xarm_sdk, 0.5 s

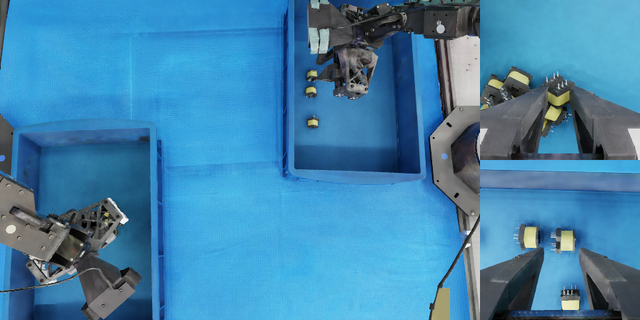R 165 -168 60, 0 42 -91, 100 0 0, 26. L -144 228 33, 1 1 -100, -66 75 0, 13. Camera -163 9 802, 21 -4 -98, 0 -100 4
right.set_servo_cartesian([165.0, -168.4, 60.4, 179.9, -24.5, 90.3])
right.set_gripper_position(372)
left.set_servo_cartesian([-143.6, 227.8, 32.7, 180.0, 0.4, -138.4])
left.set_gripper_position(189)

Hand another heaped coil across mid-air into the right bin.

right.set_servo_cartesian([132.7, -133.8, 123.1, 183.5, -40.4, 97.0])
right.set_gripper_position(439)
left.set_servo_cartesian([-115.8, 184.9, 104.0, 196.7, -1.3, -141.2])
left.set_gripper_position(0)
